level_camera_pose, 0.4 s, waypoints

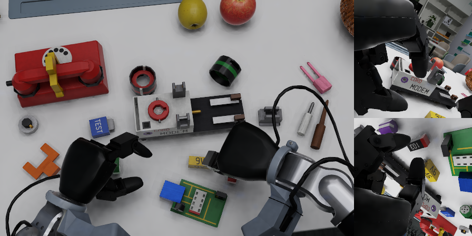R 102 734 169, 6 99 12, -97 2 25, 25, tips 4 68 127, 3 99 122, -41 42 60. L -57 690 162, 71 67 22, -33 59 -74, 38, tips 4 -61 120, 0 -113 126, -40 -49 61. Camera 776, 0 94 34, 100 0 0
R525683292506599512403502525025t500500500i500500500m500500500 L486672291571567522467559426038t500500500i500500500m500500500

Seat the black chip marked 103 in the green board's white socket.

R534659305494596471411508546031i500499500 L512672291552585510427550454035
